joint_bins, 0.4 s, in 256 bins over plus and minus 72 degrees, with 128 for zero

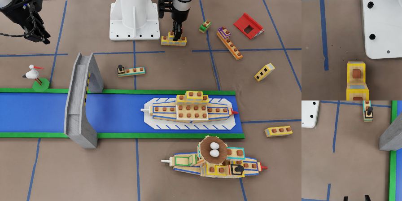R joints 38 -103 135 -69 123 -27, 283 -344 196, -2 26 -96, 100 8 0, 29. L joints -4 -101 -126 -92 -92 7, 154 199 59, 0 0 -100, -100 8 0, 58. Camera 845 -9 791, -42 7 -91, 8 100 5

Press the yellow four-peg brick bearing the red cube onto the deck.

128 128 128 128 128 128 87 128 128 128 128 128 128 13
